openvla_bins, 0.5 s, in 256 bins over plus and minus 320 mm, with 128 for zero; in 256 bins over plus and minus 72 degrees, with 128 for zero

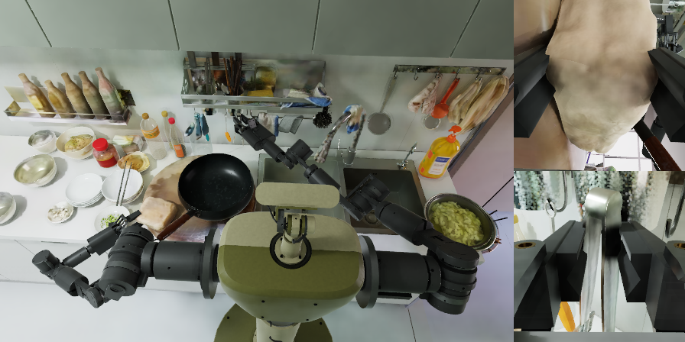R -75 -219 1320, -53 -56 64, 84 -42 34, 19. L -473 190 1274, 75 -51 41, 0 -63 -78, 51. Camera 1392, -1 -63 -78

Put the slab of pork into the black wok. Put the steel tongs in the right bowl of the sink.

128 125 125 128 128 128 0 126 126 122 128 128 128 32
